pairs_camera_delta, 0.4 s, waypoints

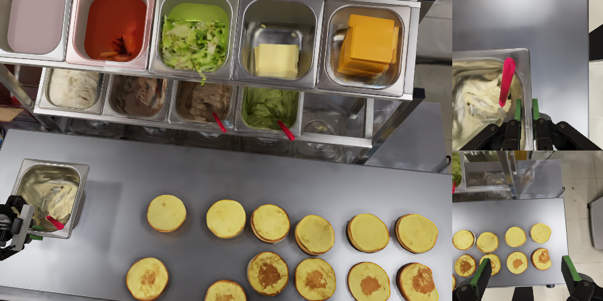R 382 95 539, 8 -9 99, 99 10 -7, 91. L -418 181 836, 33 34 88, -12 94 -32, 16. Camera 926, 0 -40 -92

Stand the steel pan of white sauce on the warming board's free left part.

L: position x=+0 y=+0 z=+3 rotation rx=+0.0 ry=+0.0 rz=+0.1 grip=-12
